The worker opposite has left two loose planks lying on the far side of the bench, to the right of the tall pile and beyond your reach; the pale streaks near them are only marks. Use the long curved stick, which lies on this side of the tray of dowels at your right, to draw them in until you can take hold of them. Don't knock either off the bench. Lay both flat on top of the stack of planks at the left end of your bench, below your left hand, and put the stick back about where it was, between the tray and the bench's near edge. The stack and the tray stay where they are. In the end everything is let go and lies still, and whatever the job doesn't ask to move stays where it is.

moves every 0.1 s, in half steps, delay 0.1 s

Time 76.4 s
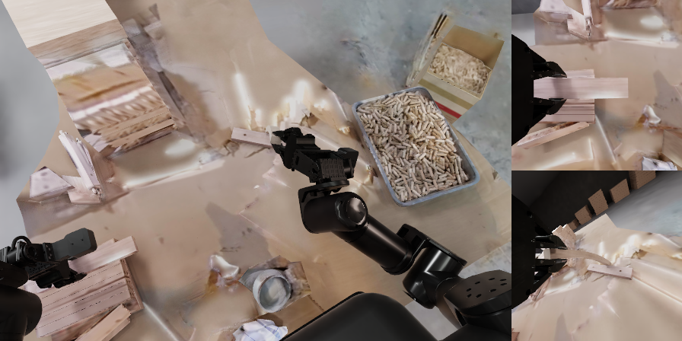C569 R511696344452561563483564425019e593687258 L384714264509599505542500409042e411638186

R489500419502498505490 L431544468
R488502417e520506463 L465566485
R488502417500498504490e519502467 L494566493
R486500416 L499554491
R492500416500494504490 L500538496
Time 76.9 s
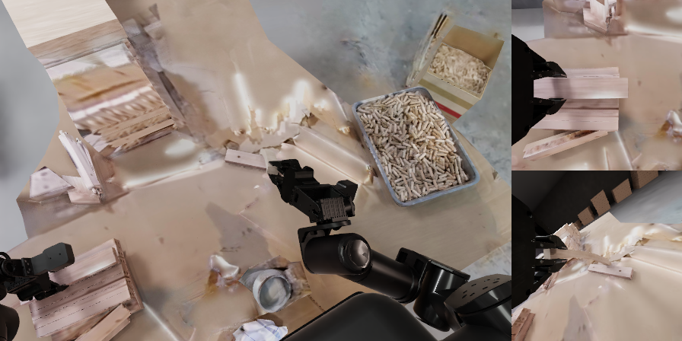C569 R509696322449558563482565426019e600688247 L374726260509599505543500410042e413642190

R492500416499490506490 L502534496
R509500423500482504490 L500520496
R518500432500472504490 L502510494
R532500444501470503490 L502506496
R541500454501470503490 L501504498
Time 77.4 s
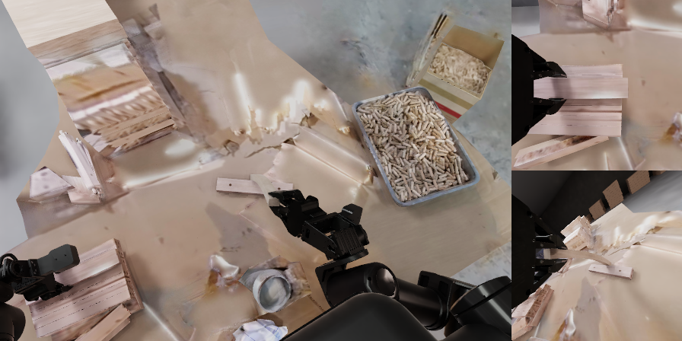C569 R511697305435556552494564423019e614683239 L374729260509599505543500410042e414643191

R545500460501468503490 L499504497
R549500462502468501490 L500504496
R551500463502470501490e592422483 L501504498
R552500464500472500490e580418480 L501504498
R547502466500478500490 L501504498
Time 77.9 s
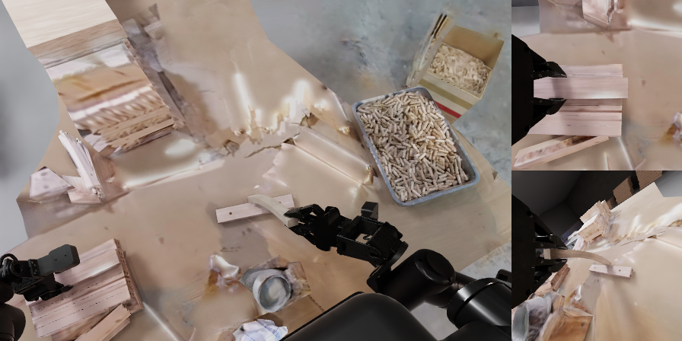C569 R521697293421554529515563424019e638667236 L374729260509599505543500410042e414644191

R541502465503484499490 L501504498
R524502480501492498490 L501504498
R509502495 L499504497
R499496502
R499496502
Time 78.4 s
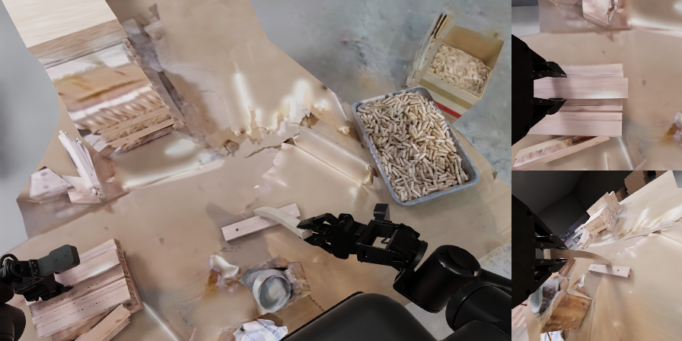C569 R526697288419554524521563426019e646657235 L374730260509599504543500410041e414644192

R499496502
R499496502
R499496502
R499496502
R499496502
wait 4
R494484515 L500500500500498500519
R488468529 L500500500500498500519
R497436532508496501490 L502498501500500500517
R509414525512490503490 L502498501500500500505
R542452518525474502490e526456479 L500480500
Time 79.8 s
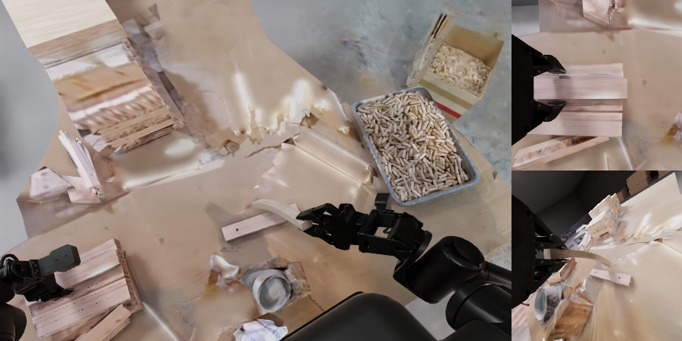C569 R525686293418553522524566428019e647656237 L374730260509599504543500410059e413643191

R569498516537462500490e536438467 L499462497
R596532519539460495490 L503432503
R598530520539460495490 L509414508
R594528520539460495490 L548430529
R589526520540458497490 L588458544503504499500
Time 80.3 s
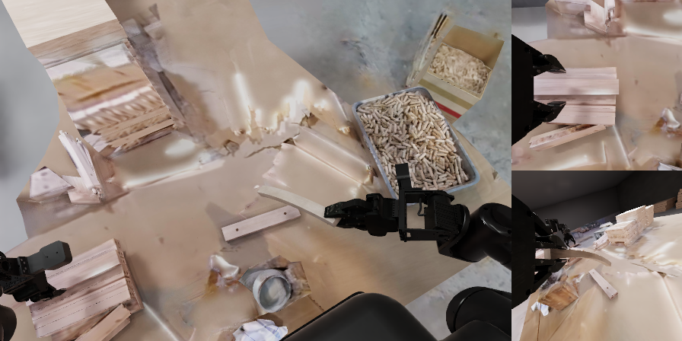C569 R544687294412546505543585471019e652645237 L377716261508600504545500411059e412639187

R589524520540458497490 L615482551503508499500
R588520522540458497490 L615492547
R586516523541458500490 L617498547500506500500
R582514526541458500490 L620500549499508497500e515538530
R578510526543460501490 L619502546499506497500e519542536
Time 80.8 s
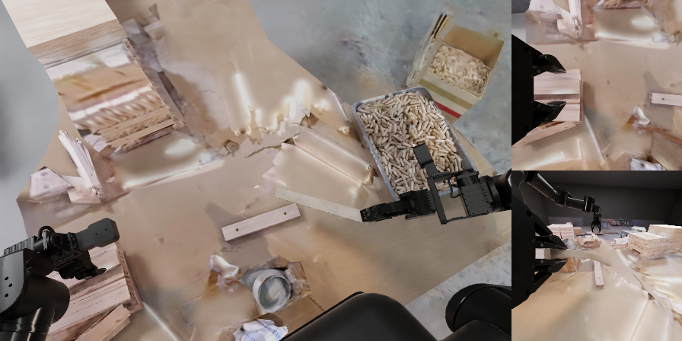C569 R567694295415549484545586523019e652645243 L406713274508600504541500409059e413642189

R575506528544458504490e515468506 L621502547
R586510521547452502490e537418500 L620504544501504498500
R604520505549440497490e541406496 L622510541501506498500
R610524492550434495490e530422491 L621512538500506500505
R607526489548436494490e519446486 L620516536500506500505
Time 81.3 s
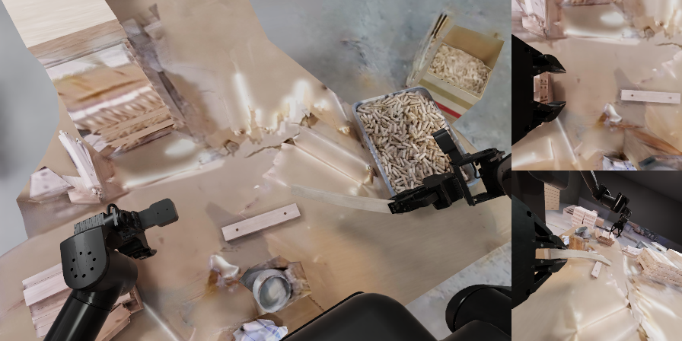C569 R587696302422556473525568569019e654640244 L436715285509600504539500408061e420651202

R596528495539450495490 L620520534501506498500
R587524504538456499490 L619524531
R586522508538456499490 L618526528498506499500
R586524508538458499490 L616530528
R585522510539458501490 L613532526500504500500
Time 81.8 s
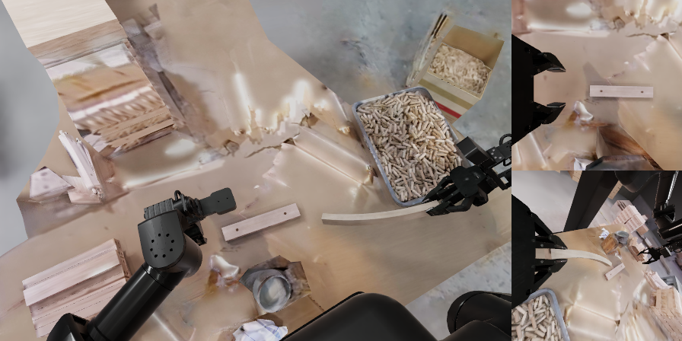C569 R610702302438570464488536592019e656634243 L467722294510599504535500406064e433659217

R584522512539456501490 L615534525
R581522513539458501490e500494522 L610548523498504499500
R580520512539460501490e500488530 L604558522
R575530497529468497490 L573572513
R566540487522476499490 L551582508
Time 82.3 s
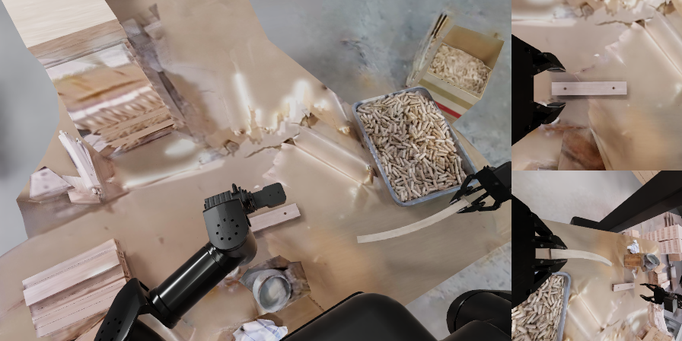C569 R630707304451582469452504587019e656635246 L493734301510599505532501405064e450666228

R545542480511488500490 L528570501
R530542476e498496514 L524550499
R513524484e502488512 L510524502
R509508489 L503506499
hold
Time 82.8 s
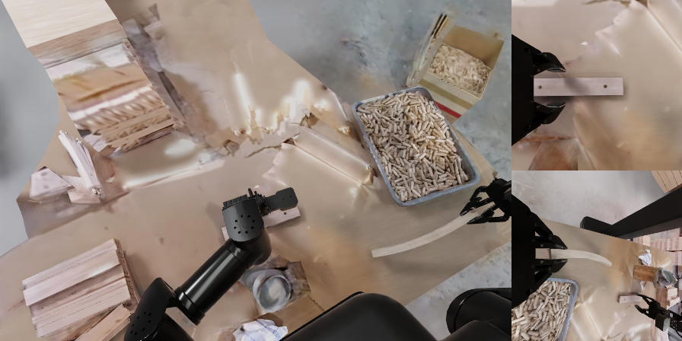C569 R637714300453583470447500585019e655636249 L498745302510599504532500405064e459670229

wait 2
L500504500
L503508499
L503510497
L505510498500498500500
L503512497
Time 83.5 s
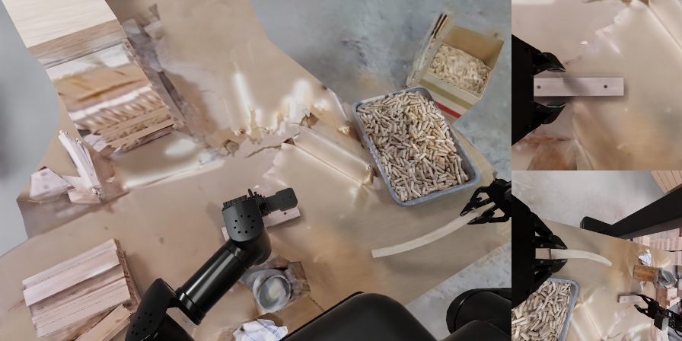C569 R637715300453583470447500585019e655635249 L498746302510599504533500406064e459671229

L503508497
L503508499500498500490
L502508501500500500490
L501510498498500499493e500496504
L502512501
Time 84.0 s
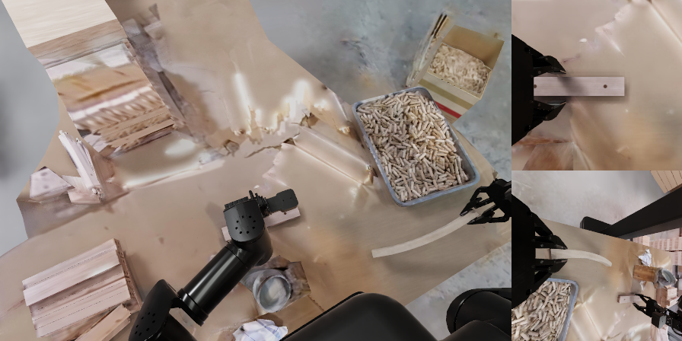C569 R637715300453583470447500585019e655635249 L499749301510599503534500406055e460671229

L499510502
L503510499
L503512499
L503510499
L501506498
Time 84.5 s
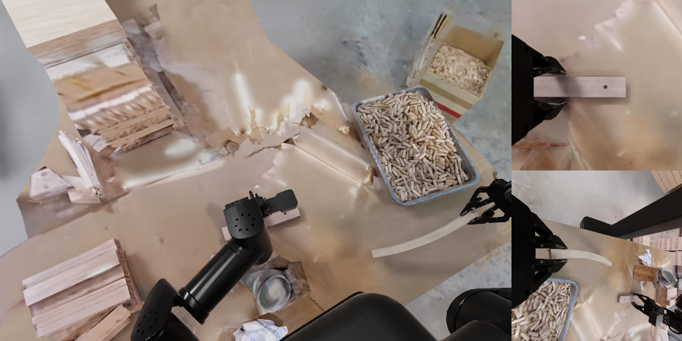C569 R637715300453583470447500585019e655636249 L498751302510599503534500406054e461671230

hold
hold
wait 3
R503520503 L500500500500500500460
R508538506502500496490 L500500500500500500460
R515560511506500492507 L501500498500500500460
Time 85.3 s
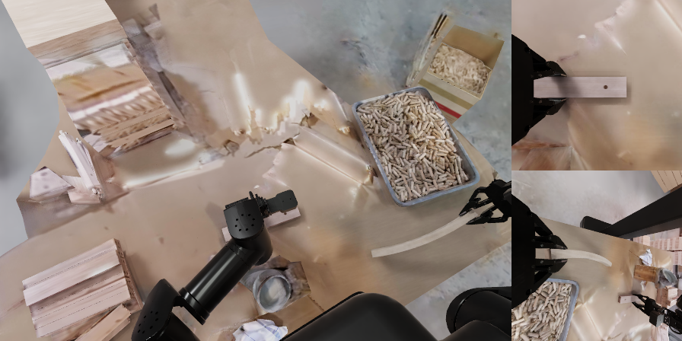C569 R638719300454584471447500585019e654638251 L499751302510599503534500406042e461671230

R520574515507500490500 L501500498500500500460
R523580516507500488500 L501500498500500500460
R524578521510500487500 L501500498500500500460
R518570519508500486500 L501478498
R511564515507502488500 L500454500
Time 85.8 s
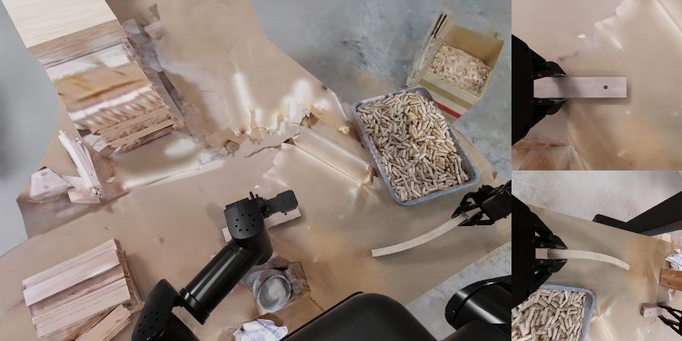C569 R644738304464591477447501585019e649646257 L499750301510599502534499406042e459670230

R506550511508502492500 L493420506
R504540506505500493500 L487396505
R502536505503500493500 L450400496
R502534505505500493500 L414414483504500502490
R501520503503500497530 L380438471503496503490
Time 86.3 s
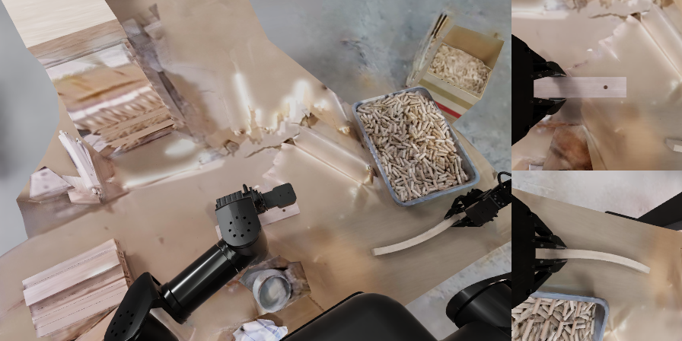C569 R646749306471594482447500585019e646651259 L490729298510599502534498406042e447664227

R499506502500502500530 L374448468504496502490
R499502502500500500521 L370456464
R498502499500500500506 L372456463502496501490
R506482502 L371458461
R512462507 L371462456502496501490
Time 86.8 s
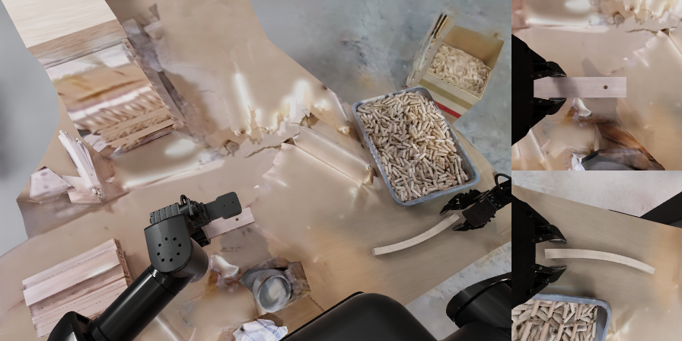C569 R646748306470594482447499585048e647650259 L457719287510599503536500407042e426655210

R525430513 L371470450
R529410514 L374476444502496501490
R528400512 L373482440502494501490
R523400508 L373484435
R516422503 L373492431500494500490
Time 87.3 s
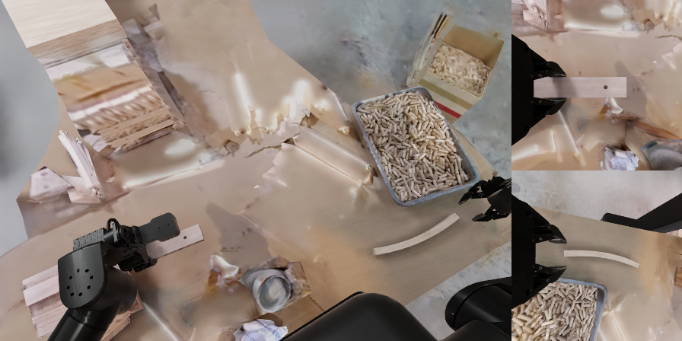C569 R651726309470594482447499585048e652640255 L426713272510599504538500408042e414645188

R510444502 L374496427499494502490
R504472500 L377500422499494502490
R503492499 L378502420500494500490
L378504420499494502490e501474446
L378504420501494503490e503480458
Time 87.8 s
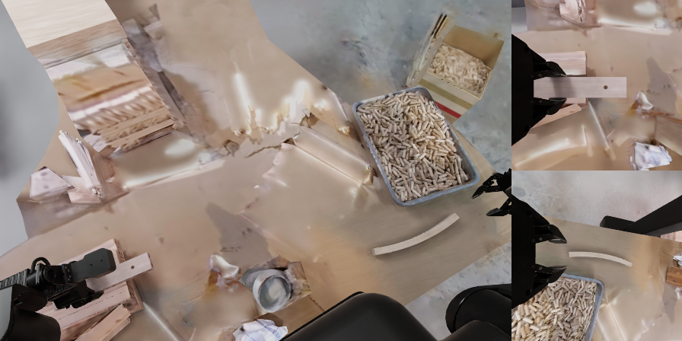C569 R652719310471594482447499585048e654636252 L396714253510599504541500409042e412636172

L410532440
L435558457499494502490
L476564481
L491558490
L500542500
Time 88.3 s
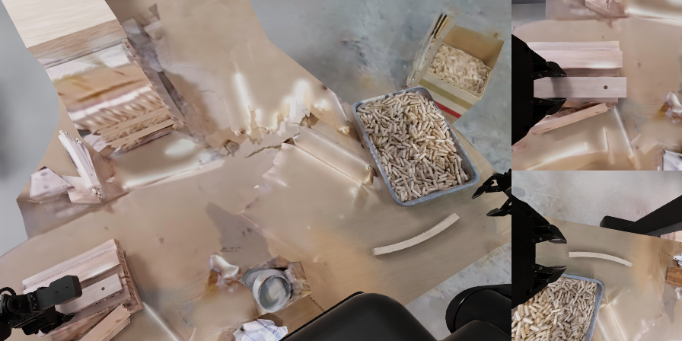C569 R652719310471594482447499585048e654636252 L382725244509599505544501410042e412637169

L501534498
L498516499
L498506499
hold
hold
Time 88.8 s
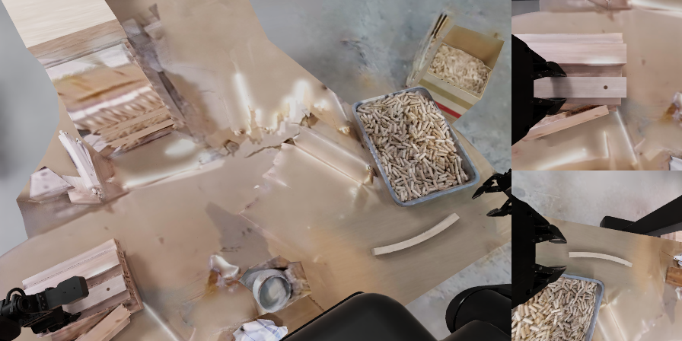C569 R652719310471594482447500585048e654636252 L382730244510599505544500410042e413640171

hold
L497498501500500500519
L499498502500500500519
L500500500500500500517
L500500500500500500505
hold
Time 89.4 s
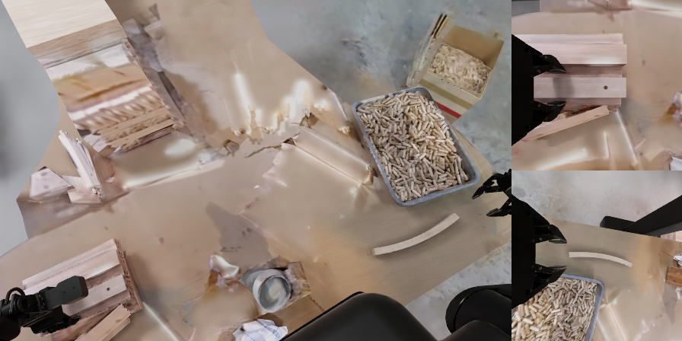C569 R652719310471594482447500585048e654636252 L382730244509599505544500410060e413639171

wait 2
L500482500
L500464500
L497432501
L497414501
L496406505
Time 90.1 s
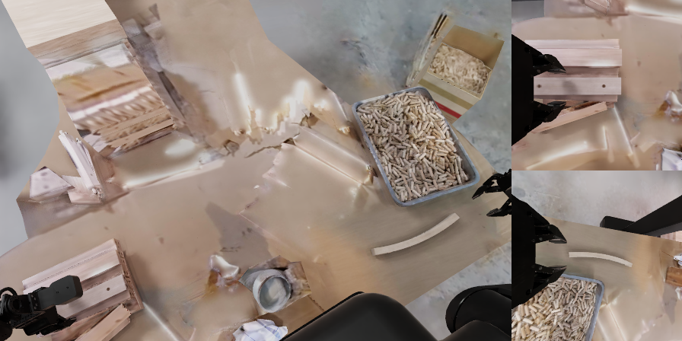C569 R652719310471594482447500585048e654636252 L382718243510599504544499410060e412635168

L498406504
L498426504
L497444503
L499472502
L497488501
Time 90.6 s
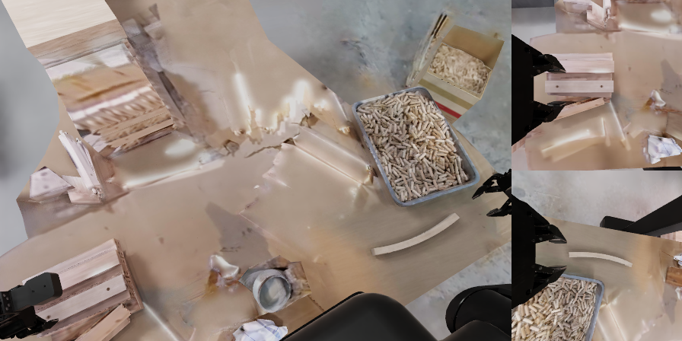C569 R652719310471594482447500585048e654636252 L382703244509599505544500410060e411628165

hold
hold
hold
hold
hold
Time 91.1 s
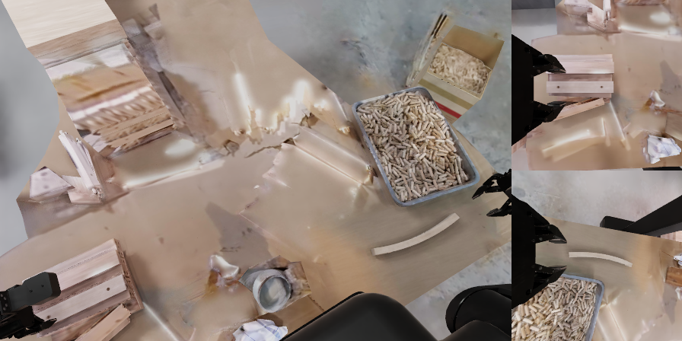C569 R652719310471594482447500585048e654636252 L382702244509599505544500410060e411628164

hold
hold
hold
hold
hold
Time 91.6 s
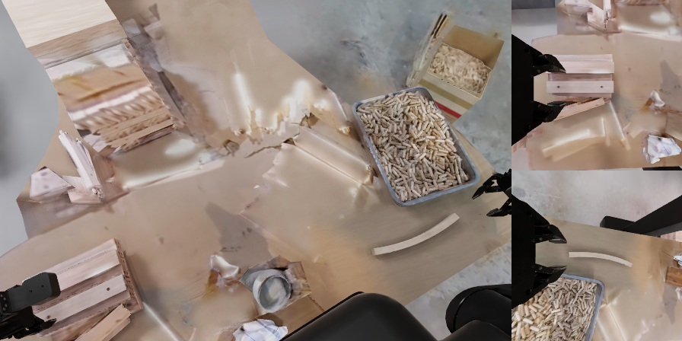C569 R652719310471594482447500585048e654636252 L382702244509599505544500410060e411628164

hold
hold
hold
hold
hold
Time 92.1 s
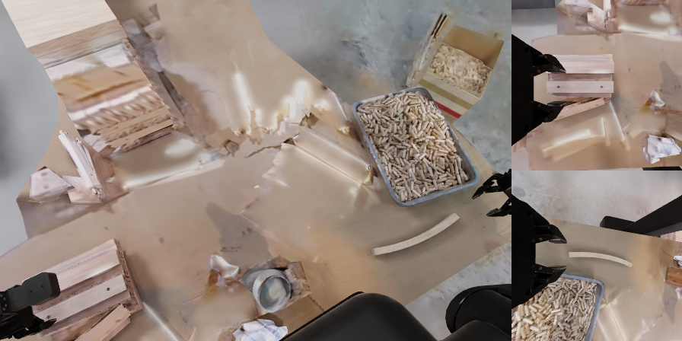C569 R652719310471594482447500585048e654636252 L382702244509599505544500410060e411628164

done
